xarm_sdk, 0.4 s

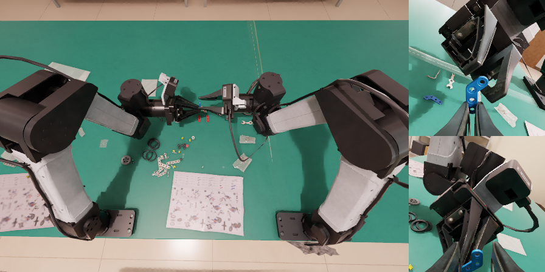R 336 10 143, -1 100 0, 91 1 41, 27. L 334 32 115, 0 -100 -1, -89 0 45, 8. Camera 52 -3 556, 39 2 -92, 2 -100 -1
right.set_servo_cartesian([335.9, 10.3, 143.0, 89.5, -65.6, -179.0])
right.set_gripper_position(233)
left.set_servo_cartesian([333.9, 32.2, 114.6, 91.3, -62.9, -1.3])
left.set_gripper_position(71)

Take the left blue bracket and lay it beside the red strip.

right.set_servo_cartesian([337.8, 10.3, 140.9, 89.5, -66.5, -179.5])
right.set_gripper_position(245)
left.set_servo_cartesian([333.8, 32.2, 114.4, 91.3, -62.9, -1.3])
left.set_gripper_position(39)
